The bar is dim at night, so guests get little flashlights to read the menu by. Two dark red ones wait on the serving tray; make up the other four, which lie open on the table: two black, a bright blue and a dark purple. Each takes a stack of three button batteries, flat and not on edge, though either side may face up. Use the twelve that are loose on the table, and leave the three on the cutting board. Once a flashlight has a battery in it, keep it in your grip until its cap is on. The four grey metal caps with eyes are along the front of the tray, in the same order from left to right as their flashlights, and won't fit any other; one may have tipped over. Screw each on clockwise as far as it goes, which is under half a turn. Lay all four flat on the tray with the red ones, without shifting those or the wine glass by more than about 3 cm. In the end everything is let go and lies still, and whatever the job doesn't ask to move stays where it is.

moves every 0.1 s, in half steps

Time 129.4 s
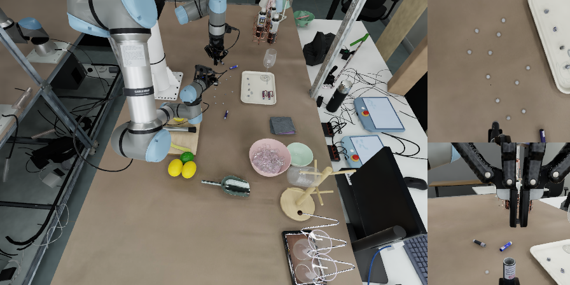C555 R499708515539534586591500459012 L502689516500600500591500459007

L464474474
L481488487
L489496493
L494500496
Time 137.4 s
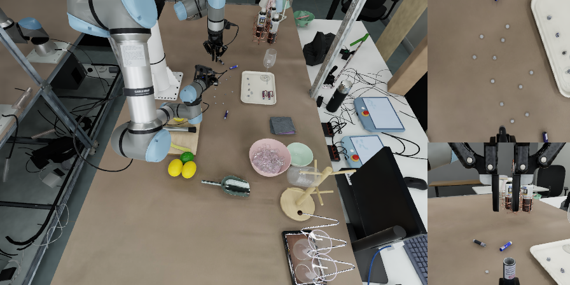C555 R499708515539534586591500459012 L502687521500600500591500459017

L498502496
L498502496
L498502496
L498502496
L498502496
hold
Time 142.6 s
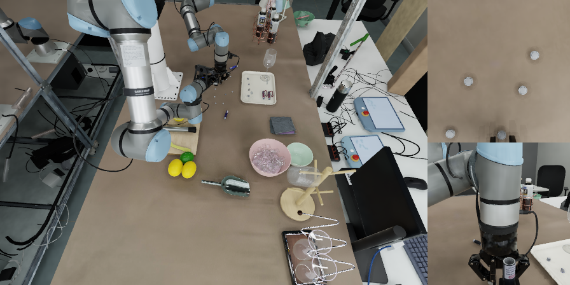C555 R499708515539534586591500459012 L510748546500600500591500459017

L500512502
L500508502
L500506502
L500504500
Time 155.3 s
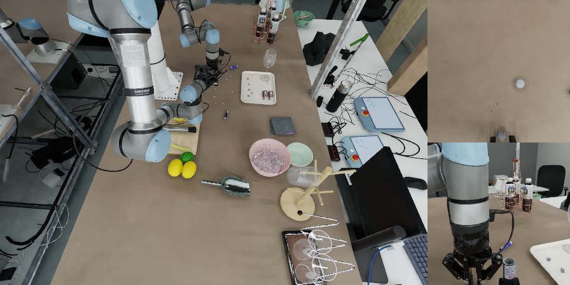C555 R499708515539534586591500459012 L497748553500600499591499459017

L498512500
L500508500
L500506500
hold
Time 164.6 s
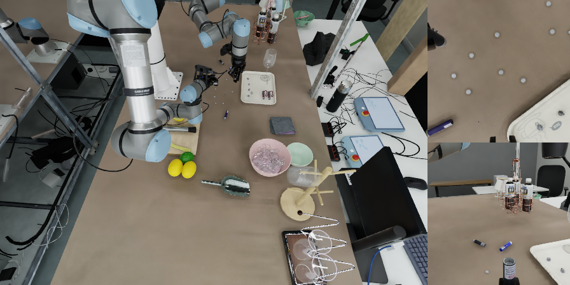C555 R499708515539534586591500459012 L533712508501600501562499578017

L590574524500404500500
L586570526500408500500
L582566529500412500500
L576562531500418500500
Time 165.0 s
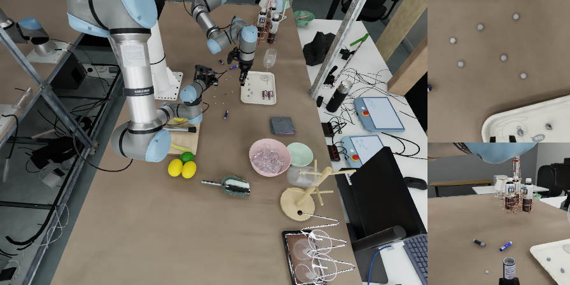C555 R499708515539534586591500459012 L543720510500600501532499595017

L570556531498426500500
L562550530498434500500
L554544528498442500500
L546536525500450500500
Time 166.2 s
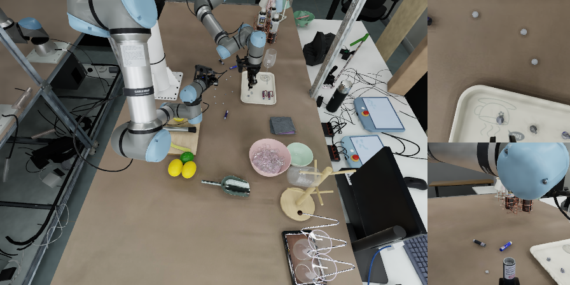C555 R499708515539534586591500459012 L555730516500600501485499599017

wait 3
L498512500
L500524500
L498522500
L498532498
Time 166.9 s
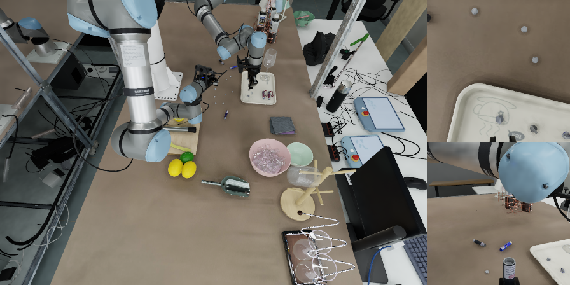C555 R499708515539534586591500459012 L556732517500600501485499599017

L496538498
L496544496
L496548496
L496538496
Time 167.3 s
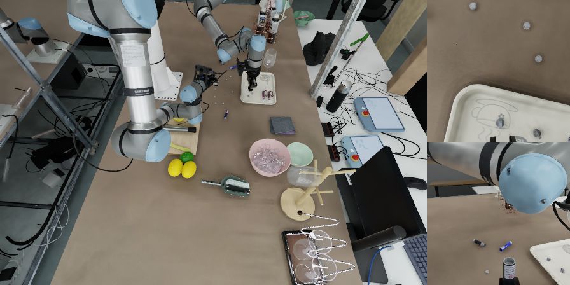C555 R499708515539534586591500459012 L556737516500600501485499599017

L496540496
L494542498
L494546498
L494538498
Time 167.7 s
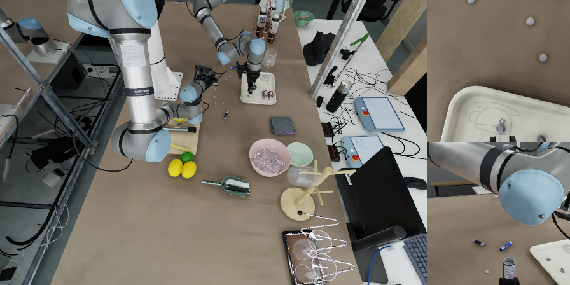C555 R499708515539534586591500459012 L556741516500600501485499599017

L494538498
L496536498
L496532496
L496528496
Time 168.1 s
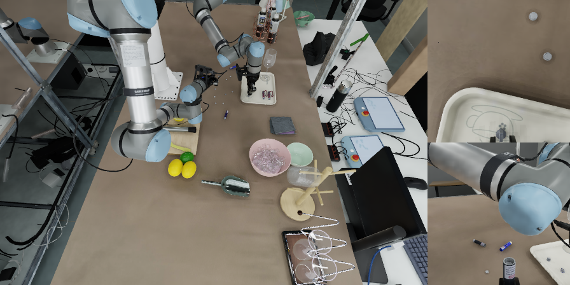C555 R499708515539534586591500459012 L556745516500600501485499599017

L494522496
L494516498
L494512498
L494510498
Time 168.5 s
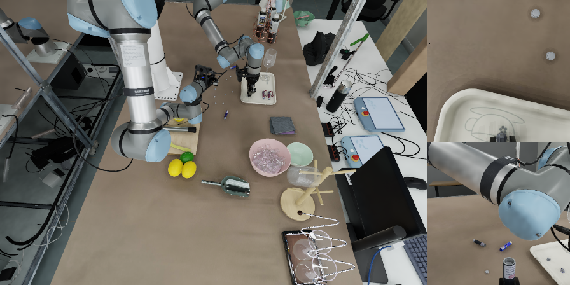C555 R499708515539534586591500459012 L556747516500600501485499599017

L496508498
L496506498
L496504498
L494504498
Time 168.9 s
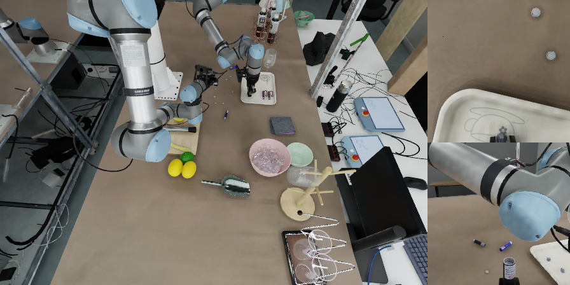C555 R499708515539534586591500459012 L556747516500600501485499599017

L494504496500500500483
L494504496500500500483
L496502498500500500483
hold
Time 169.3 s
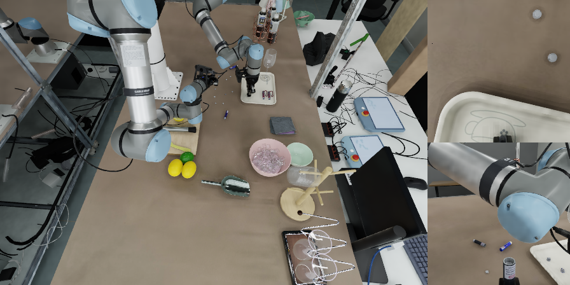C555 R499708515539534586591500459012 L556748516500600500485500599005

L498500500500500500490
hold
hold
hold
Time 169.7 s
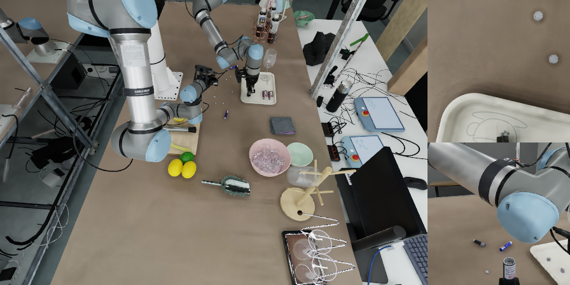C555 R499708515539534586591500459012 L555748516500600500485500599003

L500490504
L500478504
L490448503
L482422501
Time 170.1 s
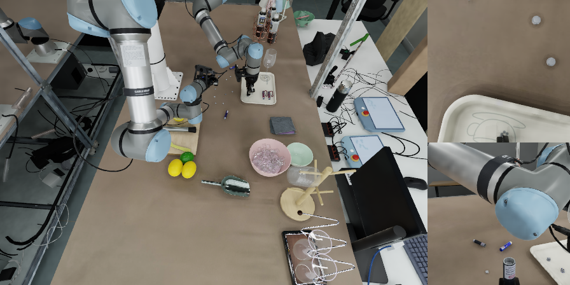C555 R499708515539534586591500459012 L555746516500600501485499599003

L462390501
L442368500
L420358499
L402352499
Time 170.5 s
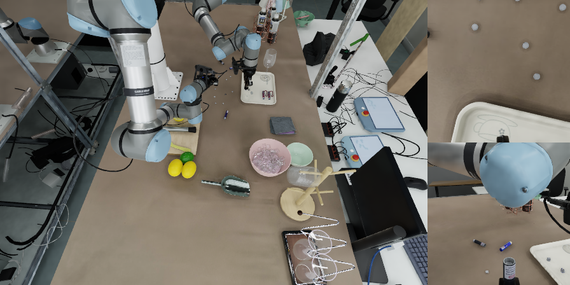C555 R499708515539534586591500459012 L548731515500600501485499599003

L386358498
L406394498
L402398499
L394400497
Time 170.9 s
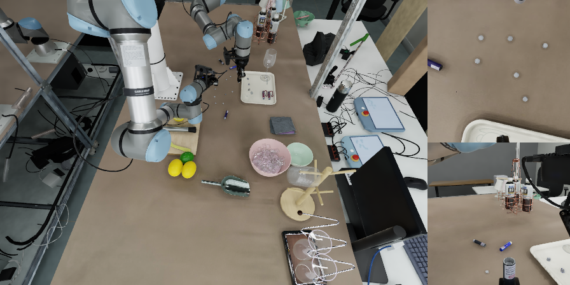C555 R499708515539534586591500459012 L536716515500600500485499599003

L379392496
L367388495
L361386495
L355386496
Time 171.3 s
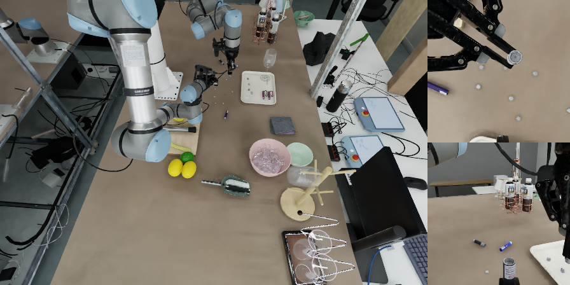C555 R499708515539534586591500459012 L523705514500600501485499599003

L351388496
L388416497
L404428496
L417436493
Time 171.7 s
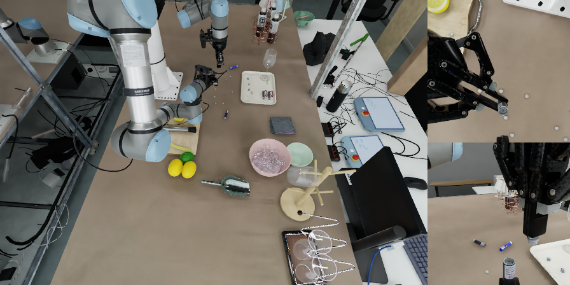C555 R499708515539534586591500459012 L506692514500600501485499599003

L439454494
L460468495
L478480495
L490488497
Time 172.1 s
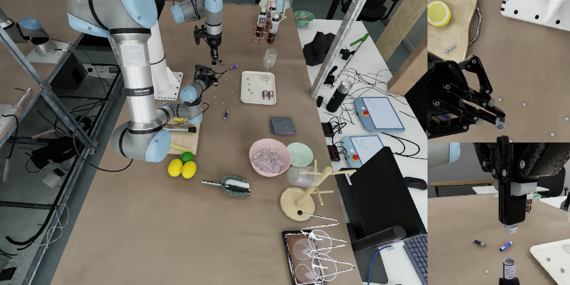C555 R499708515539534586591500459012 L500688514500600501485499599003

L496492496
L498494496
hold
hold
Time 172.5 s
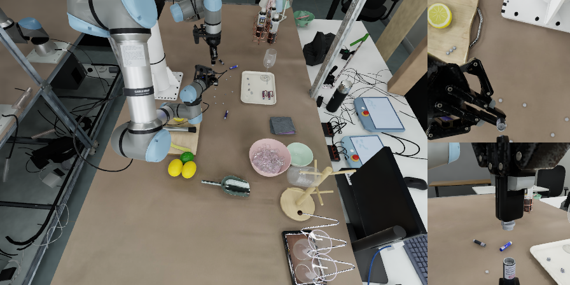C555 R499708515539534586591500459012 L499687513500600501485499599003

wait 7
L502520502
L502552502
L502570504
L500564504
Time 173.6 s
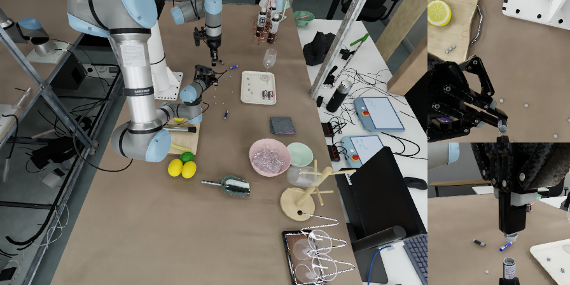C555 R499708515539534586591500459012 L500691513500600500485500599003

L498546504
L498528502
L498516502
L498508502
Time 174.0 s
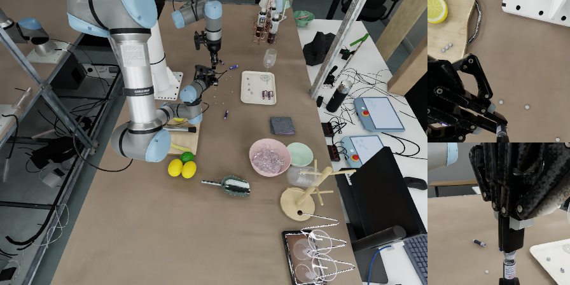C555 R499708515539534586591500459012 L500695513500600500485500599003

L498506500
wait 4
L498504500
L496508502
L498512502
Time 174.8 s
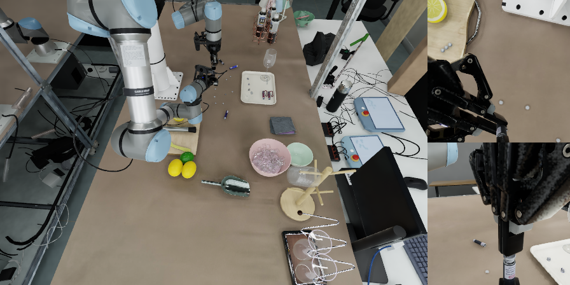C555 R499708515539534586591500459012 L500696513500600500485500599003

L498510502
L498508502
L498504502
hold
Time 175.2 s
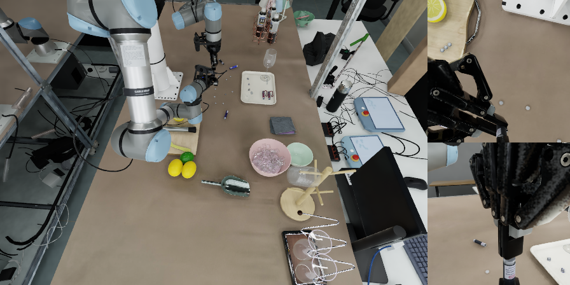C555 R499708515539534586591500459012 L499697513500600500485500599003

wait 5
L498502502500514500497
L498502502500530500497
L498502502500558500497
L498502502502584500497
L498500502502602500497
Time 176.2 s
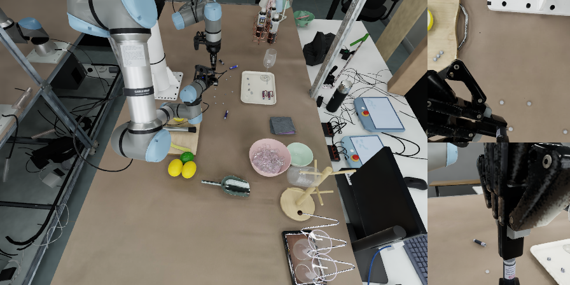C555 R499708515539534586591500459012 L499697513501600500505500600003

L498500502502614500497
L498502502502620500497
L498502502502622502497
L498504502500622502497
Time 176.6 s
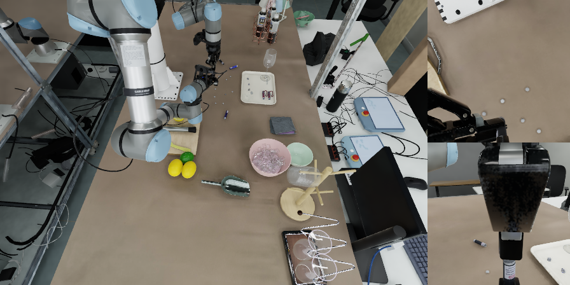C555 R499708515539534586591500459012 L499697513501600500552499586003

L500504502500624502497
L500502502500624502497
L500502502500624500497
L500502502500624500497
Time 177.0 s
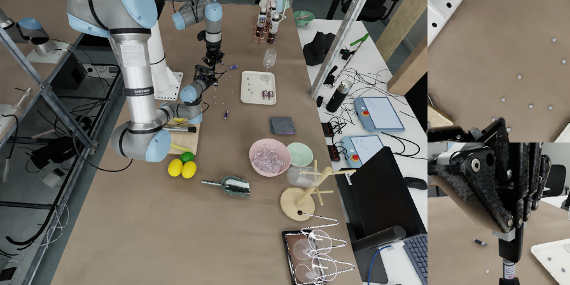C555 R499709515538534586591500459012 L499698513501600500584500554003

L500500502502624500497
L502500504502624500497
L502500504502624500497
L500500500500500500497
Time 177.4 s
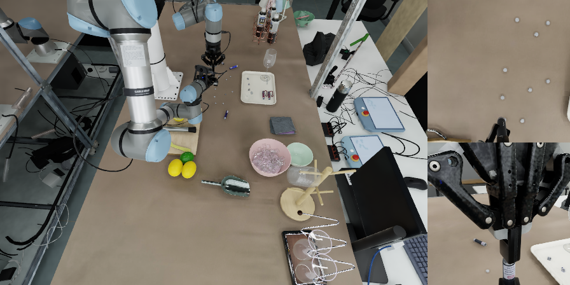C555 R499709515539534586591500459012 L499698513501600499600499505003

L500500500500500500497
L500498500500476500497
L502496498500474500497
L502494498500484500497
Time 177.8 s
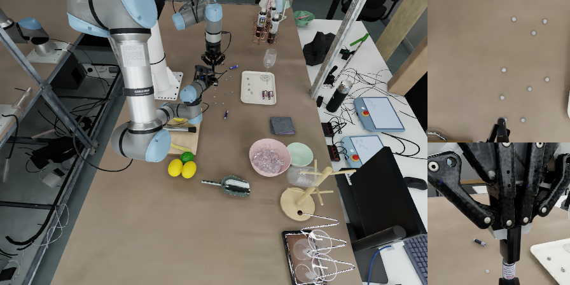C555 R499709515539534586591500459012 L499698513501600499600499503003

L504494500500492500497
L504492500
L504490500
L506490502
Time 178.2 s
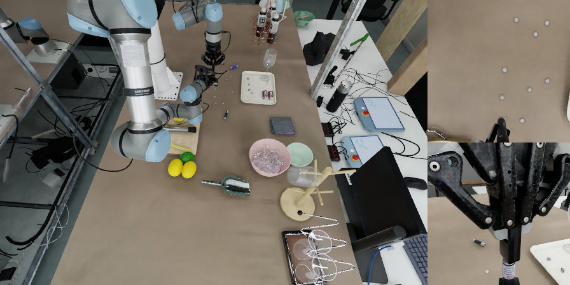C555 R499708515539534586591500459012 L499698513501600499600499505003

L504490502
L504490502500512500497
L504492502500524500497
L504492502500536500497
L504494502500544500497
L504494500500536500497
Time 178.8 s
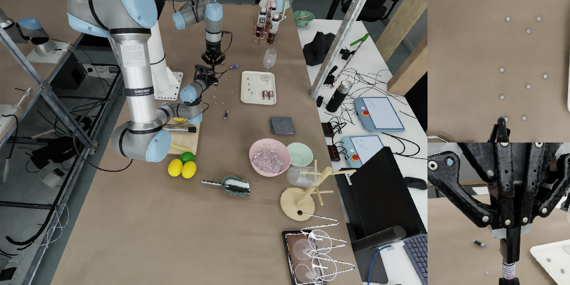C555 R499708515539534586591500459012 L499697514501600499600499495003

L504494500500526500497
L504494500500514500497
L504494500500508500497
L504494500
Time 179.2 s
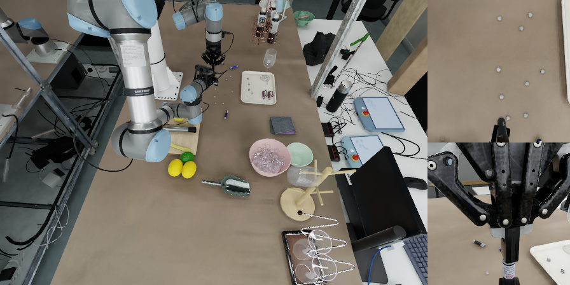C555 R499708515539534586591500459012 L499697514500600499599499484003

L504494500
L504494500
L504494500
R500504500 L504496500
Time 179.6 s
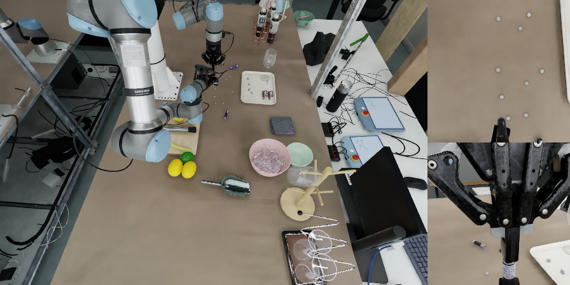C555 R500708515539533586591500459012 L499697514500600499599500483003

R498504500 L504496500
R498506500
R498506500
R498506500 L502498500500498500515
R498506500 L502498500500498500515
R498506498 L502498500500498500515
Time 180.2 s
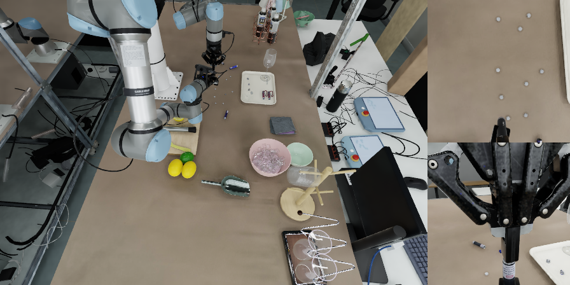C555 R500708515539533586591500458012 L500697514500600500599500483005

R498506498 L502498500500500500515
R498504500 L500500500500500500510
L498504500
L498494500
L498482500
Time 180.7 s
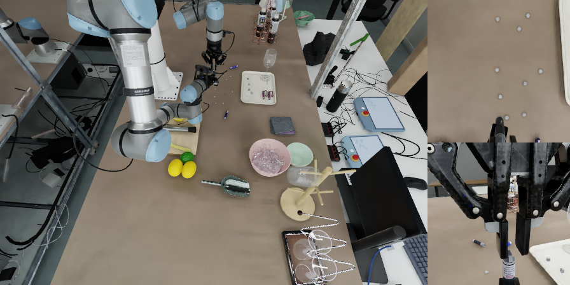C555 R500708515539534586591500459012 L500696514500600499599500484018

L510464523
L525444546
L523452547
L519466539
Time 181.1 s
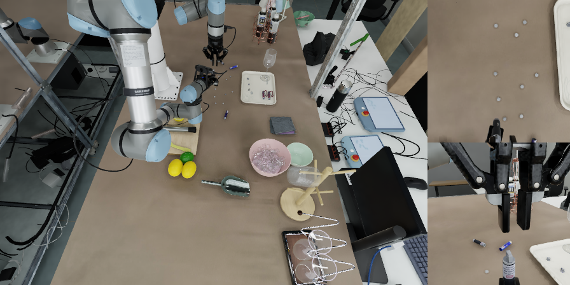C555 R500709515539534586591500459012 L502690517500600499599500483018

L512482527
L505492516
L503498508
L500500504
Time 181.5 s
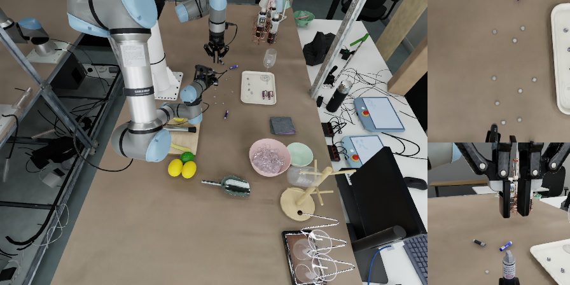C555 R499708515539534586591500459012 L503689519500600499599500483018

hold
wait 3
L506518506
L528562526500508500500
L558622560500514500500
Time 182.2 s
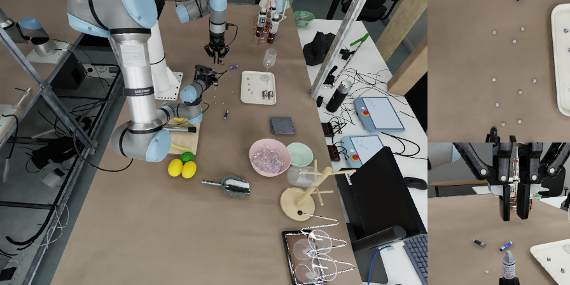C555 R499708515539534586591500459012 L504691521500600499598500482018

L589684604500524500500
L580660595500520500500
L593692634500526500500
L597710668500528500500
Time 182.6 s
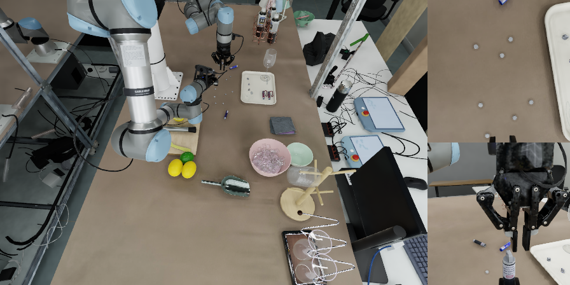C555 R499708515539534586591500459012 L514712532500600500596500473018

L578668643500522500500
L579674667500524500500
L569658668500522500500
L556632649500520500500
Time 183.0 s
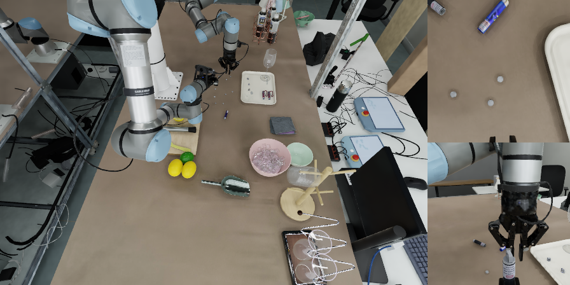C555 R499708515539534586591500459012 L524733552500600500593500464018

L539594610500514500500
L523556571500508500500
L513530537
L507514518
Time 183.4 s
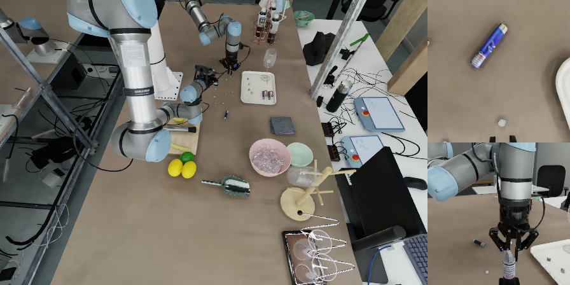C555 R499708515539534586591500459012 L527742562500600500591500460018

L505506508
L502502504
hold
hold
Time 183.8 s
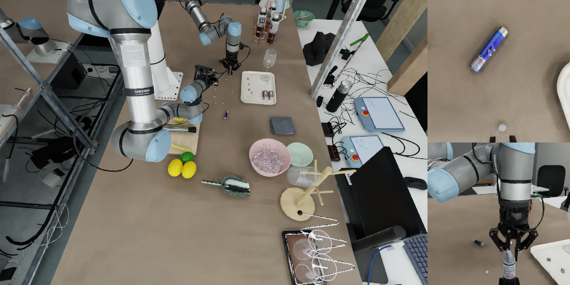C555 R499708515539534586591500459012 L528743563500600500591500459018

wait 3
R500502500
R506506504496500496490
R513514507489498491490
R523524515483496483490
R533534520474494478490
R544544525466492472490
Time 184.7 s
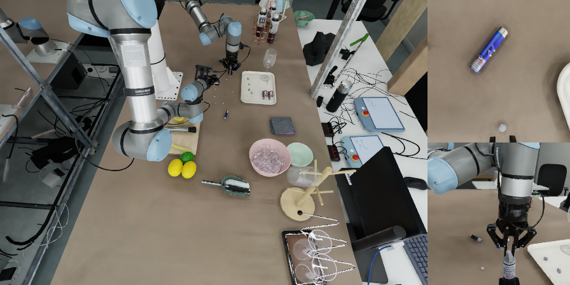C555 R502711516540537584591492460012 L528743563500600500591500460018

R554552528460490467490
R562560532453488461490
R570566533447484457490
R578570535441480456490
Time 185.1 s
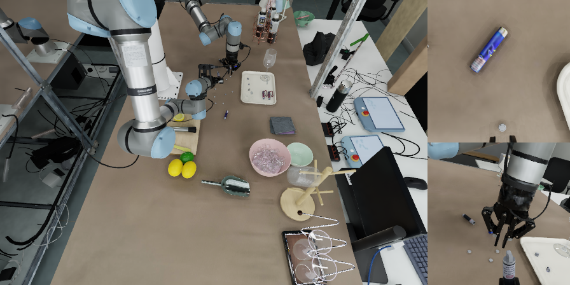C555 R508717519542544579591475466012 L528743563500600500591500460018

R586572534435476454490
R590574532429472453490
R594574530425468453490
R598572526421464453490
